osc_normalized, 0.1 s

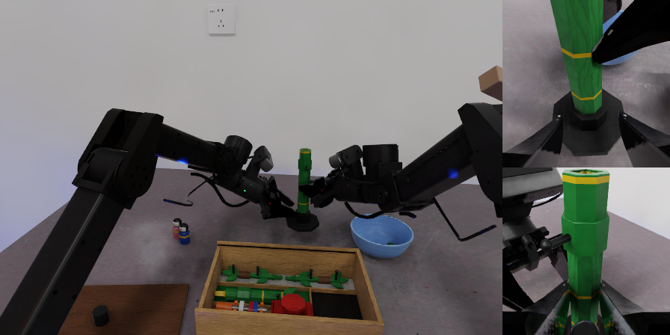R 518 -34 146, 53 81 -26, 84 -55 0, 24. L 513 -2 90, 18 -84 -51, -98 -20 -1, 45. Camera -195 -17 478, 92 14 -38, 15 -99 0

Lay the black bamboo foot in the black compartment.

[0.000, 0.000, 0.000, 0.000, 0.000, 0.000, 0.69, -0.003, 0.001, -0.001, 0.000, 0.000, 0.000, -0.03]
